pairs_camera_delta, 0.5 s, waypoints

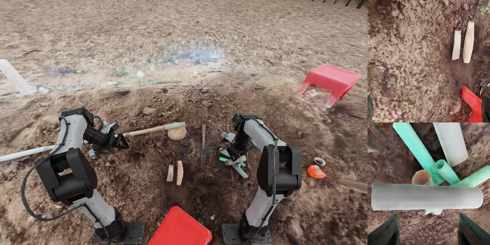R 273 174 806, 7 73 68, 83 -41 36, 54. L -302 124 730, 49 53 69, 87 -30 -39, 96. Camera 835, 2 -66 -75

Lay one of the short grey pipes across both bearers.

R: position x=-6 y=-7 z=-2 rotation rx=-0.5 ry=+17.3 rz=+22.3 grip=-1 | L: position x=+0 y=+0 z=+0 grip=+1
